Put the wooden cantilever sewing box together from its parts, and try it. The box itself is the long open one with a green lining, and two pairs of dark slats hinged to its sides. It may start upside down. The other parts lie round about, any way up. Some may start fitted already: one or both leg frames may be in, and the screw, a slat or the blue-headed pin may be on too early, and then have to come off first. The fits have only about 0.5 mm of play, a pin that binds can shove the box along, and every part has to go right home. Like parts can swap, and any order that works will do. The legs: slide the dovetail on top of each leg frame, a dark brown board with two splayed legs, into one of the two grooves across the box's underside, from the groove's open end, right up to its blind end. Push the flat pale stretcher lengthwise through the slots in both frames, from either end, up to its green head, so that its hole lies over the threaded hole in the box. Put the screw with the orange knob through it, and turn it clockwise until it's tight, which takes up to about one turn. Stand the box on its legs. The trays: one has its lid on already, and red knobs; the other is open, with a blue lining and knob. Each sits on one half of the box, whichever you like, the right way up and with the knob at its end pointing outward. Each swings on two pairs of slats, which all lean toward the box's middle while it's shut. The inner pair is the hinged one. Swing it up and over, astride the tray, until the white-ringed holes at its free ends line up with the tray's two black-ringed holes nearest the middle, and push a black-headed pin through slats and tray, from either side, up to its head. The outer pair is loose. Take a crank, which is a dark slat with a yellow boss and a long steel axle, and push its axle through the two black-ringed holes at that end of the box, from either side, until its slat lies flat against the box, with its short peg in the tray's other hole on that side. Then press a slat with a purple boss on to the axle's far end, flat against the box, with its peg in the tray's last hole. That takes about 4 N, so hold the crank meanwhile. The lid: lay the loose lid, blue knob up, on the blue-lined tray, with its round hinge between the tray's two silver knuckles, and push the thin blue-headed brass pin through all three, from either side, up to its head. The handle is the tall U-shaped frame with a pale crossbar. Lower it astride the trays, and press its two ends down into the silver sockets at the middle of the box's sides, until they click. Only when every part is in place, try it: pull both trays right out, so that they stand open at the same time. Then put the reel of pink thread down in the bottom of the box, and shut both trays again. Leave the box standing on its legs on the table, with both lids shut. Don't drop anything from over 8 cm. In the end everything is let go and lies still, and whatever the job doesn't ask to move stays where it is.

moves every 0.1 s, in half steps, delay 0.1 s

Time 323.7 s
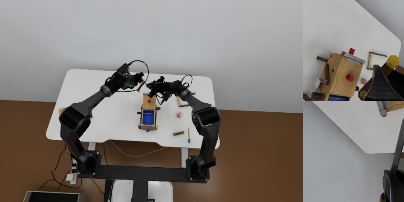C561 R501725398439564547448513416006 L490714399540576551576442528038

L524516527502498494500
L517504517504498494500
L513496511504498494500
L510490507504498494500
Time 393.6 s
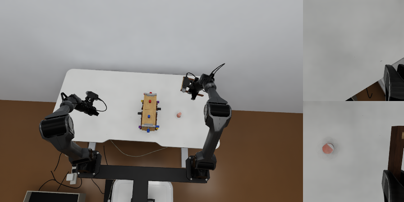C561 R566739400479594525528481594008 L425748365530595510584479449013

R372404473512518529493 L620432559487478447508
R356436468504512530493 L628428563485476443514
R348458467496510530493 L630426565483476443510
R344478467490508531493 L632426565483478441513
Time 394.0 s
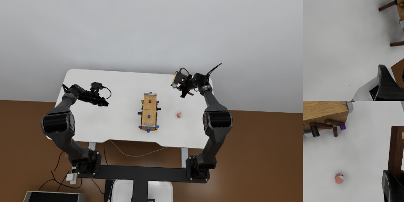C561 R543727395467590529537484592008 L443737376554583511580453462029

R342486467488508531493 L632424565485478441509
R342488469486506529493 L630422565485478441505
R342490471484506529493 L630422565485478441500
R355490478486508527493 L620428561485480445500
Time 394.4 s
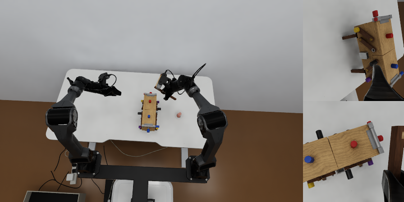C561 R517727388454586521539499592008 L463725388575564516566429476038

R367490482487508525493 L609434556487482451500
R397490490491508519493 L587446543490486461500
R420490499495506514493 L568458534490490469500
R454490507499506510493 L539476522495494482500
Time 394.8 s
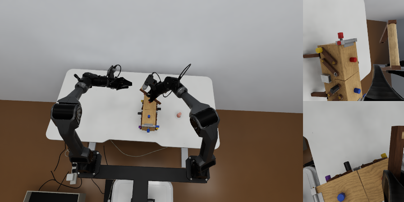C561 R500727383447583515541510591008 L477717394585548520551415485038

R477490511502506508493 L521490515495496490500
R491490515504504506493 L510498507
R495490514506504504493 L508500506
R497490516506504504493 L508500506
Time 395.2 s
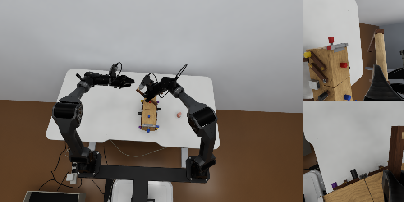C561 R496727382445582513541513590008 L479715396587544521547413488038

R497490516506504502493 L508500506
R499492512504504502493 L506500504
R498494508 L504498502
R500498504
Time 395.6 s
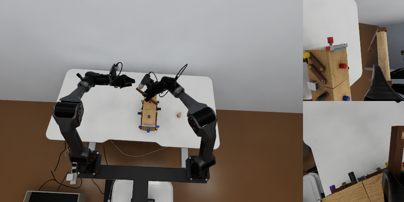C561 R496726384444581516543512590008 L480715397587544521546412489038

hold
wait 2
L508504502
L518508503500500502500
L534516506500498504500
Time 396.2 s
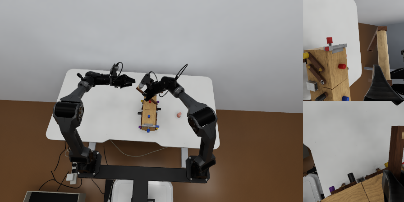C561 R496726384444581516543512590008 L481715397588544521546412489038

L545520509498496506500
L549524511498496506500
L549524513
L539520512
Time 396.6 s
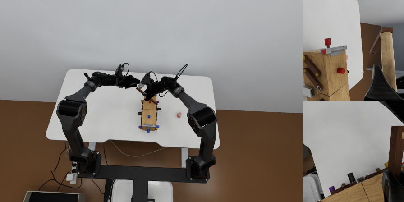C561 R496726384444581516543512590008 L489718398586546521549413490038

L529516510
L514510507
L506504506
L500500504
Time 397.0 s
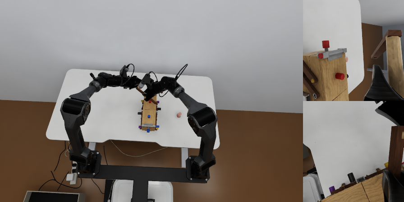C561 R496726384444581516543512590008 L493721399586547521549414491038

hold
hold
hold
L498500502500500500462
L500500502500500500462
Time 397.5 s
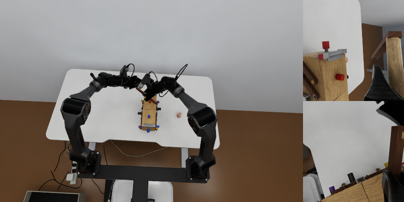C561 R496726384444581516543512590008 L494721399586547522549414491031

L500500500500500500477
L500500500500500500486
L500500500500500500486
L500500500500500500486
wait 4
R500500500500498500514
R500500500500498500514
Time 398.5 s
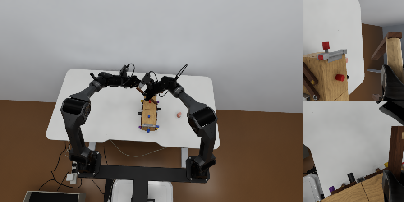C561 R496726384444581516543512589009 L494721399586547522550414490016

R500500500500498500511
hold
hold
hold
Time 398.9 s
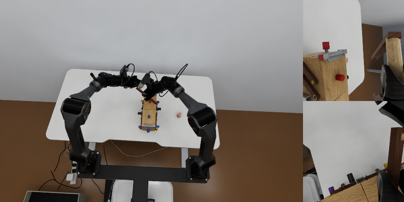C561 R495725385444581517543511590020 L494721399586547522550414490016

hold
hold
hold
hold
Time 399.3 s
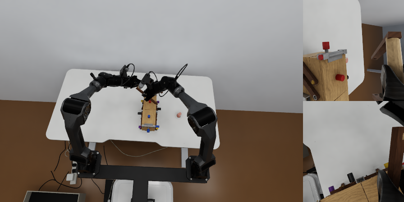C561 R495725384444581516542511590020 L494721399586547522550414490016

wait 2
R508490498
R516478495
R531456490
R545436487
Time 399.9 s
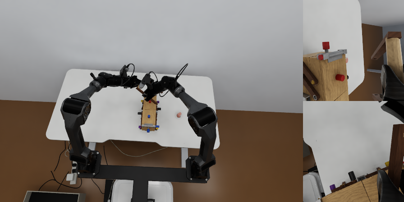C561 R497725384444582515542512590020 L494721399586547522550414490016

R579452475498510496500 L500494496506506504490
R608480466493518490500 L500488494514514505490
R630524457489526485500 L505478486527528512490
R637556452485530481500 L509470475537540516490
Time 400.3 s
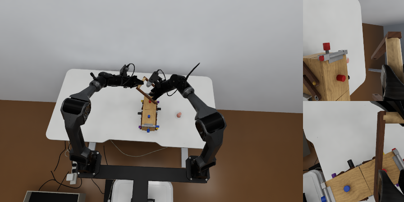C561 R509717380446582517546512588020 L493721400585548521551415486016

R637570452483532481500 L516468459547552521490
R638570456485532481500 L521466447554560525490
R638568458487532481500 L527468438560566527490
R638568458489532481500 L526472436560568527490
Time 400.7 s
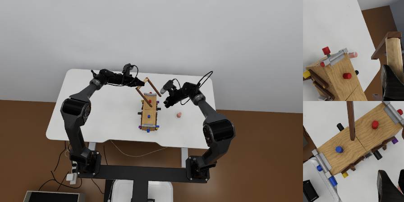C561 R533729371459590515563516576020 L496717394583555509551431449016

R638568458489532481500 L526478434560568527490
R638568458489532481500 L524480437560566527490
R638568456489532479500 L524484437562566527490
R638570456489530479500 L525484439562566527490
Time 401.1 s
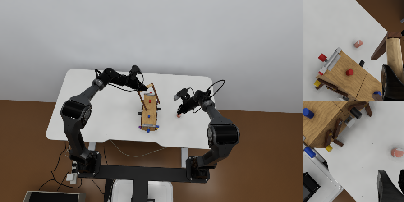C561 R552739364469594514576516563020 L499716386577564500538455419016

R626564459489526481500 L523488441560566527490
R614560461489524483500 L523490441560564527490
R588550467491518486500 L517506451549554523490
R571540472493514488500 L512520463541542518490
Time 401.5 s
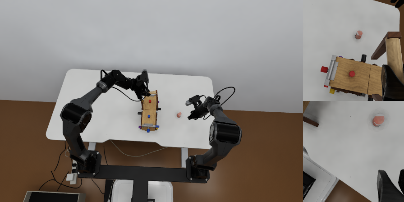C561 R572748358480597512586512549020 L504715378566575496509487401016

R541526482496506492500 L503530478523524511490
R521516489498502494500 L497530490512512505490
R510510491 L496518498506504502490
R508508492 L496510498
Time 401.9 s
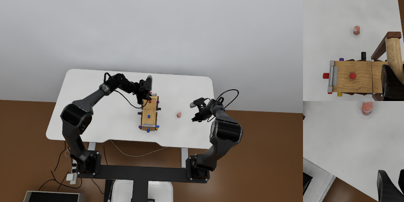C561 R578751356483598511589510545020 L505719374562579496494499400016

R506508492 L498506498
R505508490 L498504496
R506506492 L498502498
R504504496 L498502496
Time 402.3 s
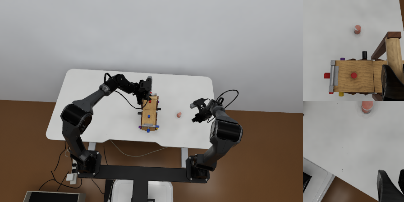C561 R578752356484598511588510546020 L505720374561579496494500400016

hold
hold
hold
L500496500
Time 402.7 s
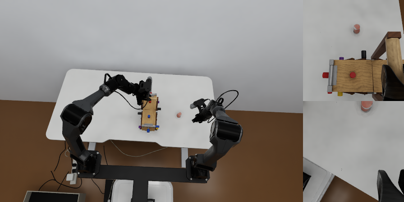C561 R579752355484598511588509546020 L504721374561579496494499400016

L500496500
hold
hold
hold
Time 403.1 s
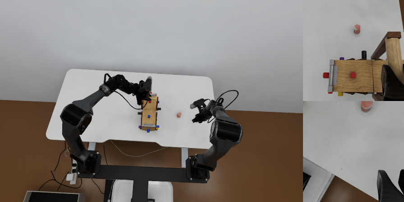C561 R579752355484598511588509546020 L504720374561579496494500400016

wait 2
L502500502
L502502502502498500490
L502506502
L502510500
L502514500
L502516498
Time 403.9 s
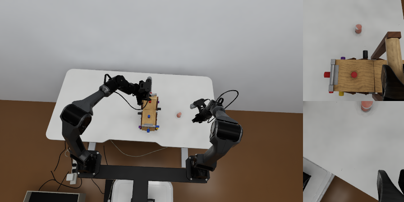C561 R579752355484598511588509546020 L504721374562579498495501400016

L502518500
L502520500
L502518500
L502518500
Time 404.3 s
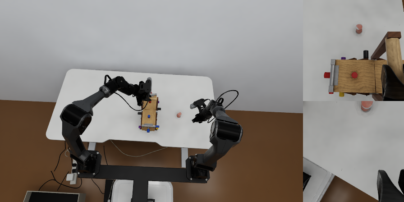C561 R579752355484598511588509546020 L504722374562578499495502400016

L502516498
L502514498
L502514498
L502514498
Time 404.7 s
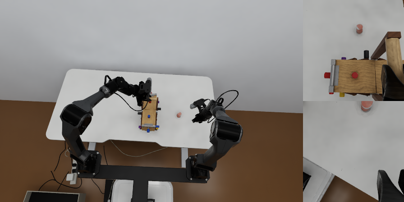C561 R579752355484598511588509546020 L504723374562578499495502400016

L502514498
L502512498
L500508498
L500504500
hold
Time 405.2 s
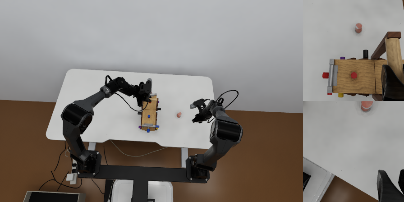C561 R579752355484598511588509546020 L505724374562579498495501400016

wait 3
L500510500
L500520500
L500528500
L500532502
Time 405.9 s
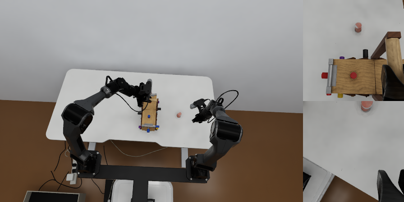C561 R579752355484598511588509546020 L505726374562579498495501400016

L500532502
L500532502
L498530502
L498530502
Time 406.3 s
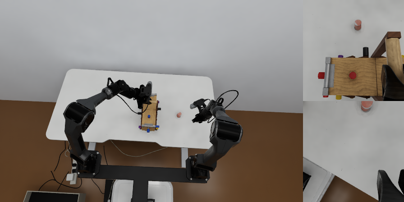C561 R579752355484598511588509546020 L505732374562579497495501400016

L498520502
L498510504
L498502502
hold
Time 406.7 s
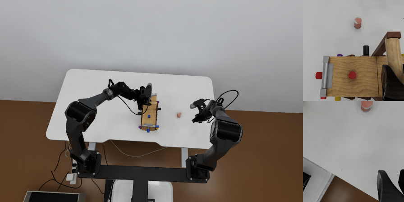C561 R579752355484598511588509546020 L505735374562579497494501400016

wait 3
L498506502
L498512504
L498518504
L500522502
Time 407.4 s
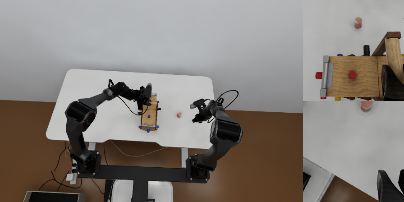C561 R579752355484598511588509546020 L505736374562578498495501400016

L500522500
L498522500
L498524500
L498528500498500502490
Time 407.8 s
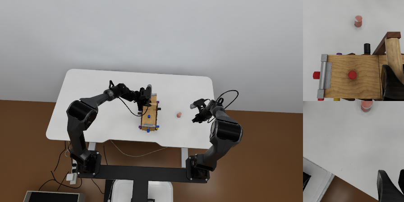C561 R579752355484598511588509546020 L505739374562578498495501400016

L496538496496500504490
L492542494494502504490
L489552491494502506490
L487562489492502508490
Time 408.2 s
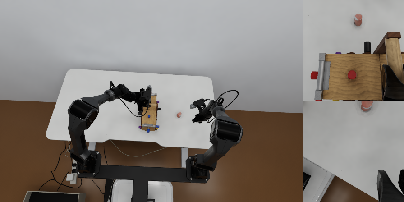C561 R579752355484598511588509546020 L505742374562578497494501400016

L487550489492500506490
L487534489494500506490
L487532489494500506490
L489532489494500506490
